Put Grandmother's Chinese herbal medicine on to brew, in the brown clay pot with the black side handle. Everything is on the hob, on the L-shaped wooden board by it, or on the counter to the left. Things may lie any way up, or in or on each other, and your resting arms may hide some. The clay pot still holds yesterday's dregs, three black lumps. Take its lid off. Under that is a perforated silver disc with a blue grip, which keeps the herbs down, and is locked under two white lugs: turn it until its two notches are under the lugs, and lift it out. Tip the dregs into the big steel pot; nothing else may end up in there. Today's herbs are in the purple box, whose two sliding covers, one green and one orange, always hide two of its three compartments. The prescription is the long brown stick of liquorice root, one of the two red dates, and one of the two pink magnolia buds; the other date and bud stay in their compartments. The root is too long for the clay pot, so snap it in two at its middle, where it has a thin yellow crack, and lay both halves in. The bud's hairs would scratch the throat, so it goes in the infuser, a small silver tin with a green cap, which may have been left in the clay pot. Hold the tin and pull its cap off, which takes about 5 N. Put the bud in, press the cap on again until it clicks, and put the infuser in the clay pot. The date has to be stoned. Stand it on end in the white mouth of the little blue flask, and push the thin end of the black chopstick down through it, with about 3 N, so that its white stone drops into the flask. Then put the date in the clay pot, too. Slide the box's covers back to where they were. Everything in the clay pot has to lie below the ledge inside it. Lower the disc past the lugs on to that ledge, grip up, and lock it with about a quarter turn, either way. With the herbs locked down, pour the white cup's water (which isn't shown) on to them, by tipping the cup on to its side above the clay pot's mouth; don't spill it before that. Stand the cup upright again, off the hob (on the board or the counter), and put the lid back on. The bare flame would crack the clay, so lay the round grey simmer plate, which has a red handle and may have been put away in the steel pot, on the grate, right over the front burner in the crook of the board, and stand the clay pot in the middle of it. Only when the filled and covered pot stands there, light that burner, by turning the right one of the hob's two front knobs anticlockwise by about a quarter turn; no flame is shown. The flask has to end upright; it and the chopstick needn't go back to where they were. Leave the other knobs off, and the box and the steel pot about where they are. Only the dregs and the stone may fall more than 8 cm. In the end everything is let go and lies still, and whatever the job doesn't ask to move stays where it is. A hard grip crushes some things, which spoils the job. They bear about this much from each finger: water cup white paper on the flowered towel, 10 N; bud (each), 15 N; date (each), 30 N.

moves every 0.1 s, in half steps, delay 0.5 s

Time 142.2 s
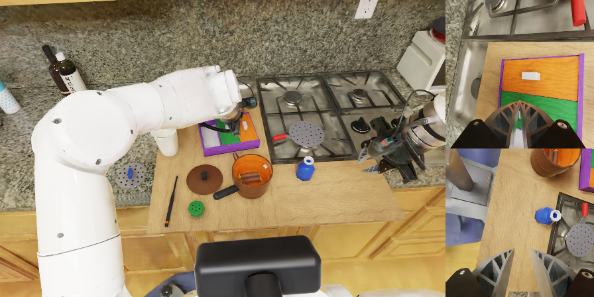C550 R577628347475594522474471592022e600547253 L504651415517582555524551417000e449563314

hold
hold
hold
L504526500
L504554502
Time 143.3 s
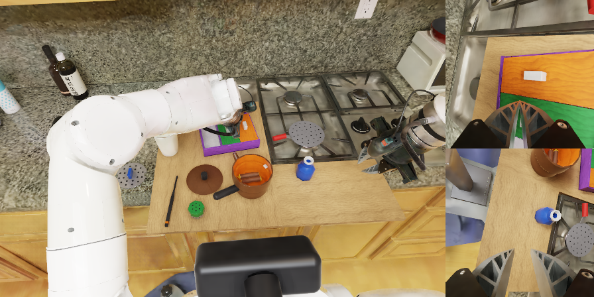C550 R577628347475594522474471592022e600547253 L503658419515581557525553419000e450567317

L470496494
L468498496
L476498497
L480498499
L482498499
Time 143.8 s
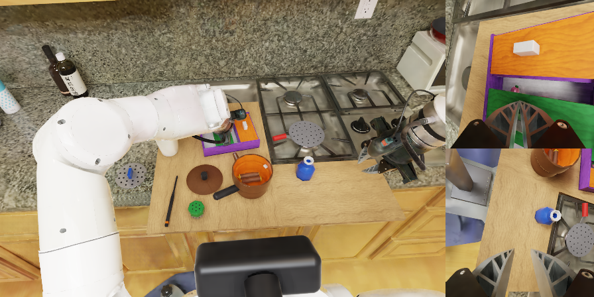C550 R577628347475594522474471592022e600547253 L496663417515581557525552418000e445568316

L484498497
L484498497
L484498497
L486498499
L494498500
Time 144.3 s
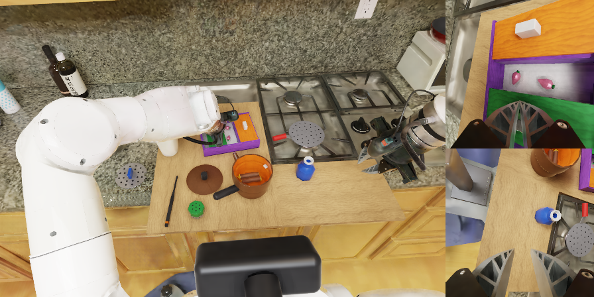C550 R577628347475594522474471592022e600547253 L490663416515581557525552418000e441567315

hold
hold
hold
hold
hold
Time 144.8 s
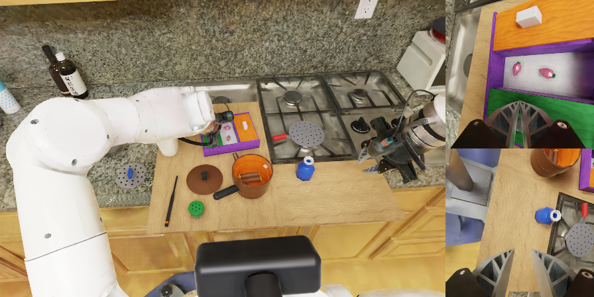C550 R577628347475594522474471592022e600547253 L487663415515581557525552418000e438565313

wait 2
L500474492500502498500
L501450484498506494500
L492458463493512488540
L481480443489516481540
L475496448489512483540
L475496446489512483526
L478494437487516481513
L475496448489512485500
L475496448489514483500
